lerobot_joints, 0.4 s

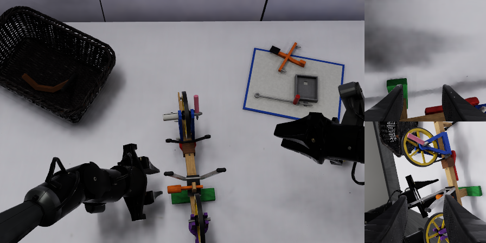R joints -5 87 -53 65 67 -21, 314 -161 225, 31 79 -53, -16 -50 -85, 34. L joints -31 96 -42 -46 22 -84, 280 75 49, 22 -47 -85, 97 16 17, 38. Camera 28 14 931, 40 0 -92, 1 -100 0
{"right_j1.pos": -4.7, "right_j2.pos": 86.9, "right_j3.pos": -52.7, "right_j4.pos": 65.1, "right_j5.pos": 66.8, "right_j6.pos": -21.5, "right_grip.pos": 34, "left_j1.pos": -31.4, "left_j2.pos": 95.9, "left_j3.pos": -42.3, "left_j4.pos": -45.8, "left_j5.pos": 22.0, "left_j6.pos": -83.7, "left_grip.pos": 38}

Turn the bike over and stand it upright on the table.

{"right_j1.pos": -4.7, "right_j2.pos": 86.9, "right_j3.pos": -52.7, "right_j4.pos": 65.1, "right_j5.pos": 66.8, "right_j6.pos": -21.5, "right_grip.pos": 34, "left_j1.pos": -30.8, "left_j2.pos": 97.4, "left_j3.pos": -44.8, "left_j4.pos": -48.4, "left_j5.pos": 30.4, "left_j6.pos": -83.4, "left_grip.pos": 39}
